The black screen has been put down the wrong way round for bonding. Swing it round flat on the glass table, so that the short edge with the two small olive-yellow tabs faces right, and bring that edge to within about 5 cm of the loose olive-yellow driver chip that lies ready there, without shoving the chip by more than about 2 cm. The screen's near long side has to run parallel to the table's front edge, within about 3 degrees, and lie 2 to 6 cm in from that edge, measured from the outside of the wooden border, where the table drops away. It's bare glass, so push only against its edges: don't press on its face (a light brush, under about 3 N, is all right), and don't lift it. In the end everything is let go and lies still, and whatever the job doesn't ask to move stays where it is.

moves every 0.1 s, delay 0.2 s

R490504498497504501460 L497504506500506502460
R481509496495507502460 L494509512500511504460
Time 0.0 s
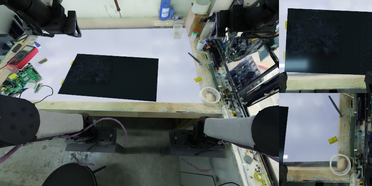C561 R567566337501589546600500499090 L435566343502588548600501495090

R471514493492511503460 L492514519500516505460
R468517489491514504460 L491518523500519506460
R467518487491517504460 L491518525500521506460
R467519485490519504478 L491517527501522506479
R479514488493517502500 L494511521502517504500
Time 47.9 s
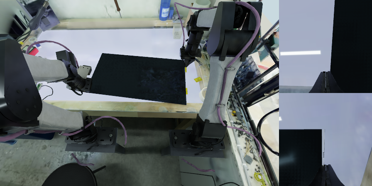C561 R563638369503599487599496489000 L423638335485593534598519491000

R509509499498496499500 L518511464491495496500
R509509499498496499500 L518512464491495496500
R508509499498496499500 L517512464491495497500
R508509498498496499500 L517512464491496497500
R508509498498496499500 L517512463491495497500
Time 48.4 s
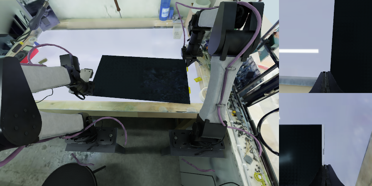C561 R565638370503599487600496494000 L427638329484593534598518495000

R506509498498497499500 L514512467491496497500
R506509498498497499500 L513512468490496497500
R506509498498497499500 L512512469490496497500
R506509498498497499500 L512512468491497497500
R506509498498498499500 L512512468491497497500
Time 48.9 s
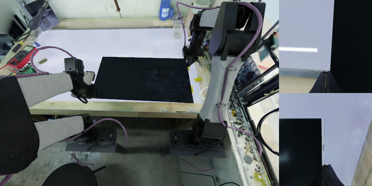C561 R567638370504599488600496497000 L430638325483593534598518499000

R506509498498498499500 L512512468491497497500
R506509498498498499500 L512512469490497497500
R506509498498498499500 L511512470490497497500
R505509498498498499500 L509512472490498497500
R504509498 L507512474491498497500
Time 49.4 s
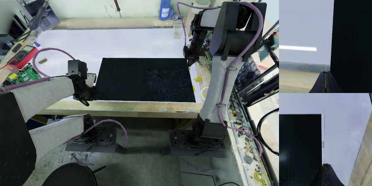C561 R568638370504599488600495500000 L433638322483593534598518501000

R503509498 L506512475491499497500
R503509498 L506512476491499498500
R503509498 L506512476491500498500
R503509498 L505512476491500498500
R503509497 L505512477491500497500
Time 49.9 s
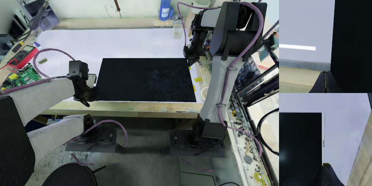C561 R568638370505599488600495501000 L433638322483593533598517503000

R503509498 L505512477491500497500
R503509498 L506512477491500497500
R505504498 L500505489491501497500
R507500498 L494498500491501497500
R510482496 L490479502492501498500
R511464493 L488462502495502500500
R502463496499493499500 L489451501
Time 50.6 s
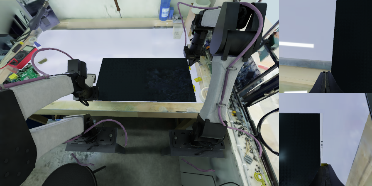C561 R569638370505599488600495501000 L433638321485595528599514503000

R490467500501486499500 L490447503
R485474501502484500500 L493458500
R478473505504481500500 L489462500499502501540
R473471509505478500500 L485461501499502501540
R476470509506480500500 L485465504500502501540
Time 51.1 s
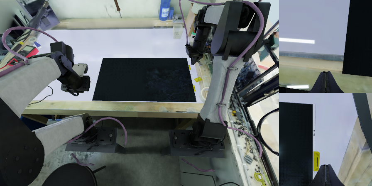C561 R570634370506599485599495510000 L428623323485596525599514502008

R472468512507478500500 L484469508501503501540
R469466514508476500500 L483475508500503501540
R463465518509473500500 L486481507501503501522
R459465520509472500500 L492485507502503502506
R457467521509471500500 L498490504503503501500
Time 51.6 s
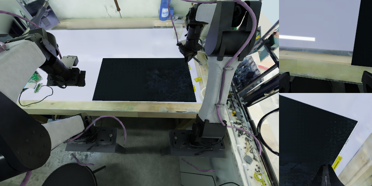C561 R561631373509599489594495535000 L422612324486596522599514503086

R457470520508471500500 L499491504503502501500
R457477517507471500500 L498491505503502502500
R456484516505471500500 L497491506503501502500
R456492515504471500500 L497491506504501502500
R456498517504471500500 L497491506504501502500
